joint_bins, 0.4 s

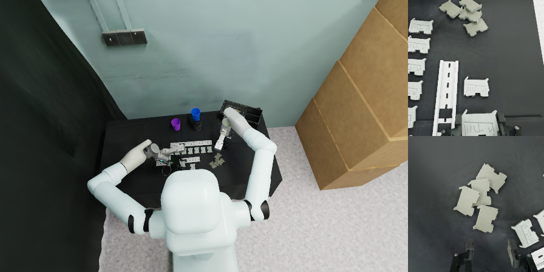R joints 91 23 -118 -49 22 -44 71, 484 -164 77, -22 20 -95, 47 88 8, 46. L joints -71 48 94 -89 -43 21 -46, 398 87 69, -3 -61 -79, -99 -6 9, 47. Camera -177 -25 1336, 52 -3 -85, -10 -100 -2

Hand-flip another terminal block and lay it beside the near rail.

121 103 103 172 175 114 151 171 126 128 133 118 144 127 138 130
